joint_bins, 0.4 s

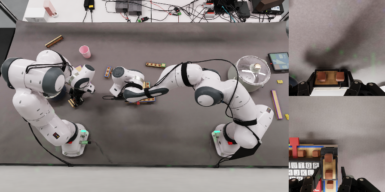R joints 49 56 29 -70 -28 118 -102, 272 171 65, 0 -2 -100, -6 100 -2, 44. L joints -41 14 28 -157 25 130 14, 226 574 16, -46 53 -72, -75 -66 -1, 64. Camera -154 26 1214, 34 1 -94, 1 -100 -1

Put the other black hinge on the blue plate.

113 91 135 88 133 123 131 125 127 82 125 124 130 100 132 66
